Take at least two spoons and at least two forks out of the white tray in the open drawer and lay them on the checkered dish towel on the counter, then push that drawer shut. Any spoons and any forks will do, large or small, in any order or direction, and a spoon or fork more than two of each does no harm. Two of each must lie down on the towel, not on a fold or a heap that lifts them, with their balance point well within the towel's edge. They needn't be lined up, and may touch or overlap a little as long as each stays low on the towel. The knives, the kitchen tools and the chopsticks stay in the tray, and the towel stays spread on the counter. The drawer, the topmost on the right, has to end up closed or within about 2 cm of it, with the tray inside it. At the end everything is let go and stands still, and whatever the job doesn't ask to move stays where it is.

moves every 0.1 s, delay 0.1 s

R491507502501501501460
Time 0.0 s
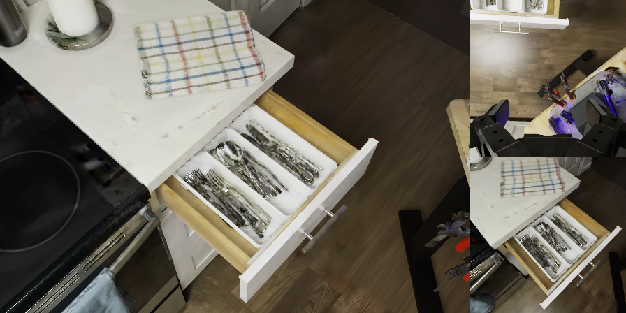C558 R594645365502600500565499576085

R482514505501501501460
R466527509502502502460
R457535512502503502460
R449543513503504503463
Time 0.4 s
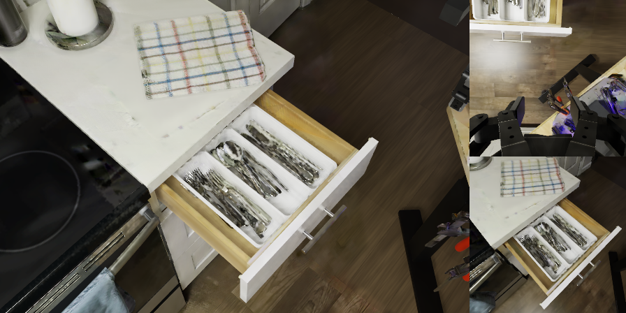C558 R583652368499600502567499574041

R448544513503504502474
R447545513503503502489
R447545514502503502500
R446545514502504503500
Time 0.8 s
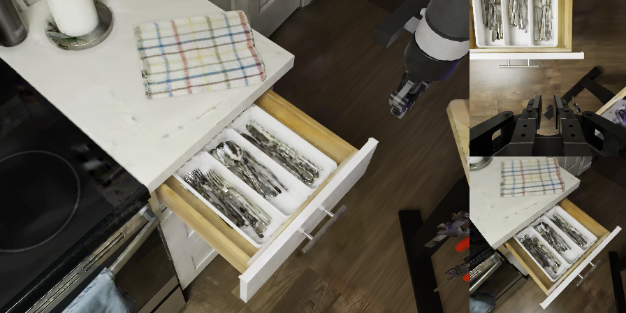C558 R563668373496600506570499571015

R446544514503504503500
R446544514503504503500
R446544514503503503500
R446544514503504503500
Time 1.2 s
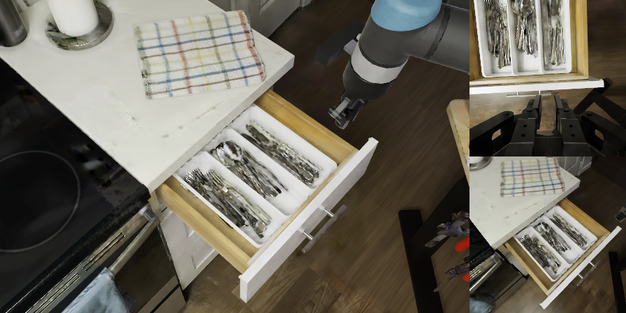C558 R543684379491599510574500567015

R446544514503504503500
R448543513503504503500
R449542513503503502500
R460533510502503502500
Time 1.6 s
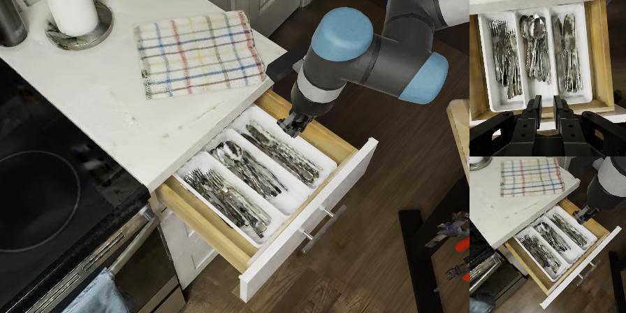C558 R526697384488598514577500564015

R469526508
R486514503
R494507501
R501502499
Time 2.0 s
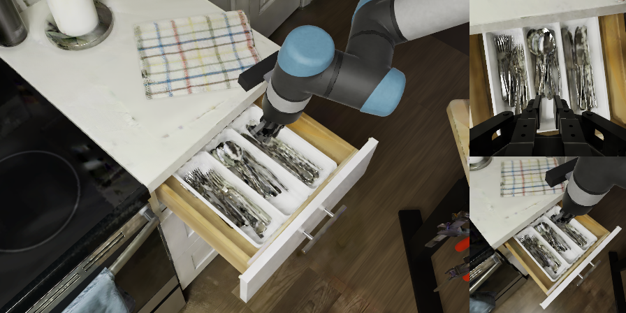C558 R515705387487598516578500562015

R501502499
R501502499
R501502499
R501502499
R501502499
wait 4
R499511501501501500500
R497521502501502501500
R493541503502505501500
R491552504502506501500
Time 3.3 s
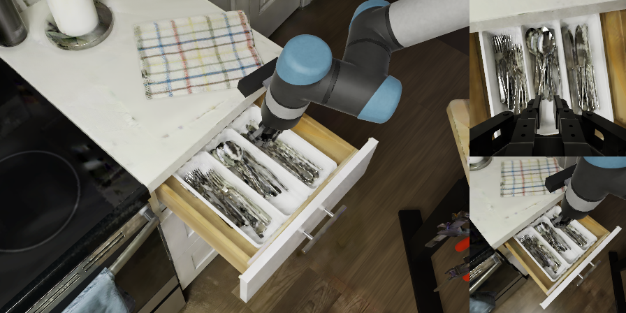C558 R514712387487598517580500560015

R490561505502507501500
R489560505501506501500
R490548504501505501500
R492536503501504501500
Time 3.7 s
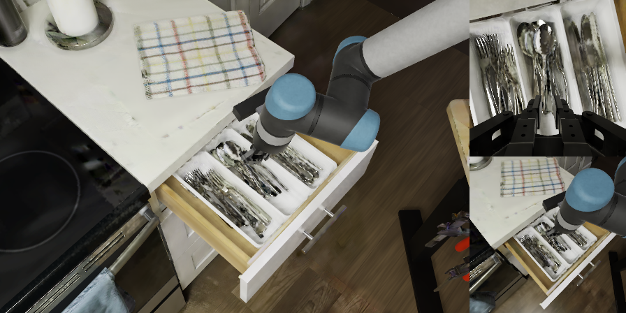C558 R511734389488597520584500554015

R495516502
R497506501
R498498501
R498498501
